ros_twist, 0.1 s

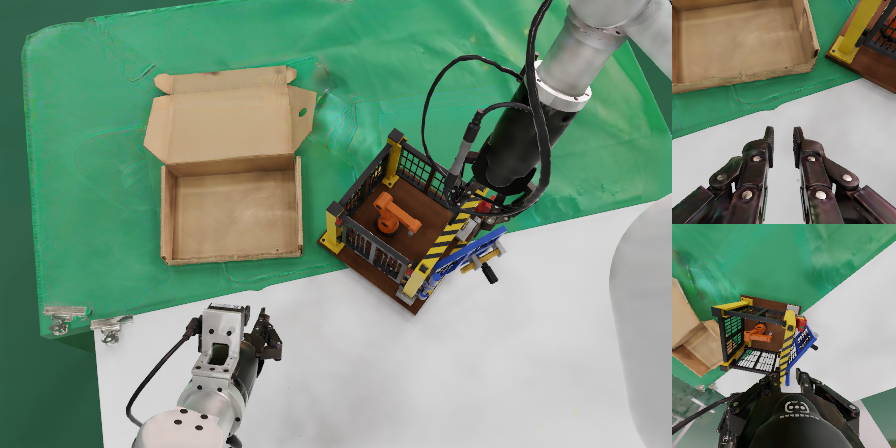R 386 -38 221, -32 30 -90, -61 -79 -5, 32. L 317 284 124, 55 -14 -82, -25 -97 0, 17. Camera 148 184 988, 33 -5 -94, -15 -99 0

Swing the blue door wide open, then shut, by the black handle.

right_twist: {linear: {x: -0.043, y: -0.030, z: 0.005}, angular: {x: 0.01, y: -0.38, z: 0.57}}
right_gripper: {position: 0.034}
left_twist: {linear: {x: 0.000, y: 0.000, z: 0.000}, angular: {x: 0.00, y: 0.00, z: 0.00}}
left_gripper: {position: 0.017}
